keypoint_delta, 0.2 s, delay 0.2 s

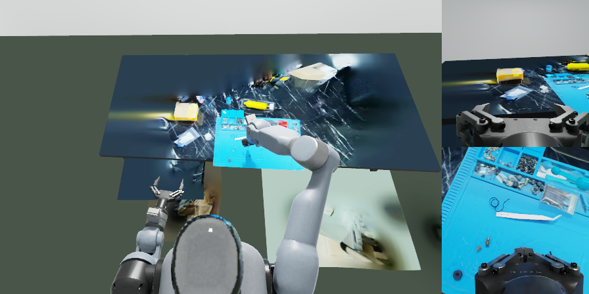R 123 1258 666, -8 96 26, 96 0 29, 1. L -238 1157 450, 15 26 95, 99 2 -16, 103. Camera 1286, -1 89 46, 100 1 0

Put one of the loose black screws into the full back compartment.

R489484532506492527497490525
